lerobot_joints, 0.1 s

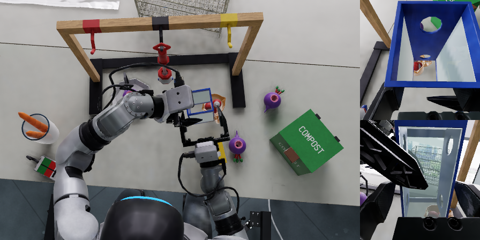R joints -2 -16 22 -22 1 -5 -12, 308 -72 136, 94 26 22, 23 -96 12, 79. L joints -69 31 -32 -7 -39 61 -34, 315 -59 150, 23 -80 -55, -97 -25 -4, 54. Camera 86 -43 927, 24 2 -97, 10 -100 0
{"right_j1.pos": -2.1, "right_j2.pos": -16.3, "right_j3.pos": 22.1, "right_j4.pos": -21.6, "right_j5.pos": 1.3, "right_j6.pos": -5.5, "right_j7.pos": -12.3, "right_grip.pos": 99, "left_j1.pos": -68.6, "left_j2.pos": 31.2, "left_j3.pos": -31.6, "left_j4.pos": -6.7, "left_j5.pos": -39.0, "left_j6.pos": 60.9, "left_j7.pos": -33.6, "left_grip.pos": 68}

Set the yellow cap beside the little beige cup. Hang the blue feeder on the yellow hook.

{"right_j1.pos": -4.5, "right_j2.pos": -15.8, "right_j3.pos": 21.5, "right_j4.pos": -20.1, "right_j5.pos": 2.6, "right_j6.pos": -4.1, "right_j7.pos": -11.7, "right_grip.pos": 100, "left_j1.pos": -68.6, "left_j2.pos": 31.2, "left_j3.pos": -31.6, "left_j4.pos": -6.7, "left_j5.pos": -39.0, "left_j6.pos": 60.9, "left_j7.pos": -33.6, "left_grip.pos": 17}
